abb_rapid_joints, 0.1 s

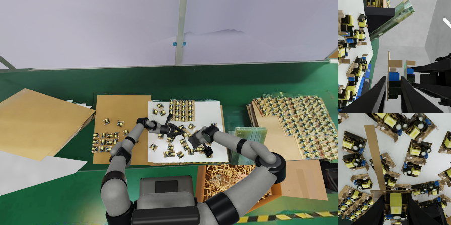R joints -85 56 -103 -108 -87 -38 -13, 342 -176 125, 20 11 -97, -57 82 -2, 23. L joints -32 7 -43 -50 67 63 -62, 402 -110 90, -20 -98 2, 2 2 100, 16. Camera 63 -5 1163, 40 -3 -91, -4 -100 1
T_ROB_R: MoveAbsJ [-84.8,56.1,-103.2,-108.3,-87.3,-37.7,-12.8], vmax, fine, tool0;
T_ROB_R: g_MoveTo 23.0;
T_ROB_L: MoveAbsJ [-32.2,6.6,-42.6,-49.7,66.7,62.6,-62.2], vmax, fine, tool0;
T_ROB_L: g_MoveTo 15.6;

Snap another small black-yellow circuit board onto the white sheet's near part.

T_ROB_R: MoveAbsJ [-83.6,57.8,-102.4,-104.2,-86.1,-37.4,-11.8], vmax, fine, tool0;
T_ROB_R: g_MoveTo 0.0;
T_ROB_L: g_MoveTo 0.0;
